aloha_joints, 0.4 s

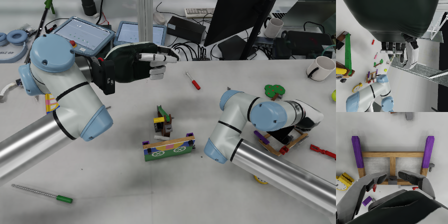R joints 44 -48 71 -291 -64 -47, 554 -524 65, -16 -8 -98, 48 -88 -1, 25, tips 24 110 203, 29 147 205, 11 102 144, -14 105 142, -31 108 141. L joints -45 -144 -86 26 103 1, 632 -80 365, -36 -90 25, 71 -44 -55, 23, tips -28 102 209, -31 138 211, -15 98 148, 10 103 143, 26 109 141. Camera 189 -13 804, 52 -6 -85, -5 -100 4
[-0.785, -2.518, -1.496, 0.451, 1.806, 0.018, 0.24, -0.028, 0.102, 0.209, -0.031, 0.138, 0.211, -0.015, 0.098, 0.148, 0.010, 0.103, 0.143, 0.026, 0.109, 0.141, 0.773, -0.830, 1.244, -5.083, -1.110, -0.820, 0.26, 0.024, 0.110, 0.203, 0.029, 0.147, 0.205, 0.011, 0.102, 0.144, -0.014, 0.105, 0.142, -0.031, 0.108, 0.141]

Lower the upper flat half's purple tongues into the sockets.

[-0.785, -2.518, -1.496, 0.451, 1.806, 0.018, 0.32, -0.028, 0.102, 0.209, -0.031, 0.137, 0.211, -0.015, 0.098, 0.148, 0.010, 0.103, 0.143, 0.026, 0.109, 0.140, 0.743, -0.831, 1.167, -5.025, -1.102, -0.786, 0.32, 0.024, 0.110, 0.202, 0.029, 0.146, 0.205, 0.011, 0.102, 0.144, -0.014, 0.105, 0.142, -0.031, 0.108, 0.141]
